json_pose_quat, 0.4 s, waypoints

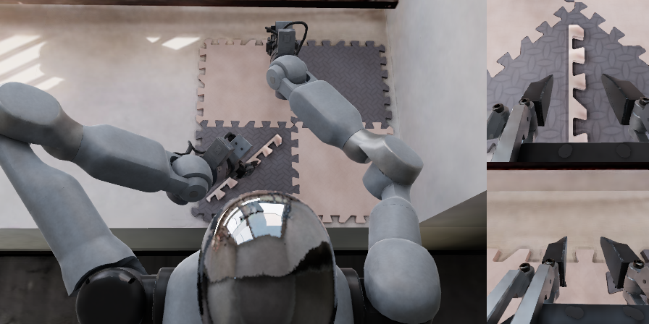R 788 -84 65, 80 -1 -60, -1 -100 0, 36. L 389 9 93, 45 -45 -77, -71 -70 0, 53. Camera -20 21 1234, 32 0 -95, 1 -100 0
{"right": {"position": [0.788, -0.084, 0.065], "rotation": [0.003, 0.895, -0.002, 0.447], "gripper": 0.036}, "left": {"position": [0.389, 0.009, 0.093], "rotation": [0.130, 0.868, -0.362, 0.314], "gripper": 0.053}}

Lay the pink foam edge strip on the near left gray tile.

{"right": {"position": [0.788, -0.084, 0.064], "rotation": [0.004, 0.894, -0.002, 0.449], "gripper": 0.037}, "left": {"position": [0.383, 0.011, 0.117], "rotation": [0.134, 0.866, -0.363, 0.316], "gripper": 0.054}}
